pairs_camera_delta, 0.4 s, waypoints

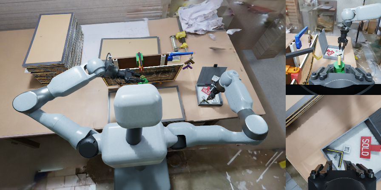R 502 25 1257, -7 42 90, 56 -73 38, 31. L -1 -99 999, 88 14 45, 13 85 -51, 28. Camera 1215, -1 -47 -88

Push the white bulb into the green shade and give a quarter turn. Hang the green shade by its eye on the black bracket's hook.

R: position x=+17 y=+6 z=+7 rotation rx=+0.9 ry=+2.9 rz=+8.3 grip=+1 | L: position x=-3 y=-11 z=-4 rotation rx=+2.1 ry=-0.4 rz=+2.9 grip=-28
